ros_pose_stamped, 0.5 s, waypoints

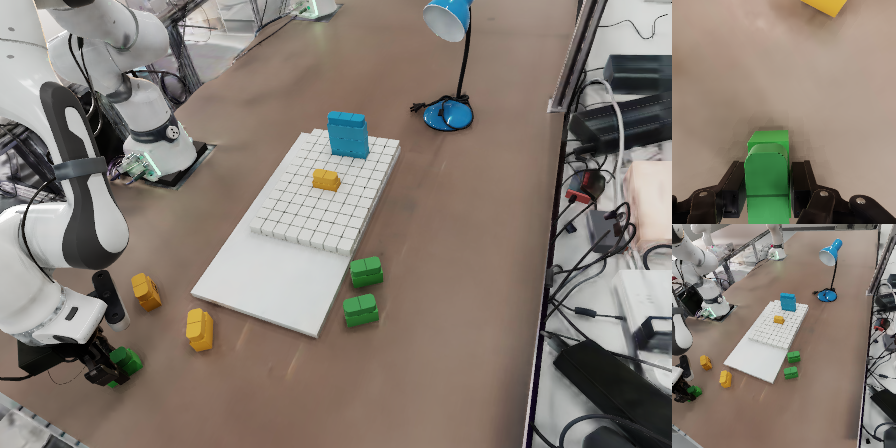R 284 -545 29, 0 0 -100, 85 -53 0, 31. Camera 857 -626 722, -33 57 -75, 92 37 -12
pose: {position: {x: 0.2844, y: -0.5454, z: 0.0286}, orientation: {x: 0.875, y: 0.484, z: 0.000, w: 0.001}}
gripper: {position: 0.0309}

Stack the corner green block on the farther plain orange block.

pose: {position: {x: 0.2888, y: -0.5311, z: 0.0836}, orientation: {x: 0.879, y: 0.476, z: 0.001, w: 0.002}}
gripper: {position: 0.0000}
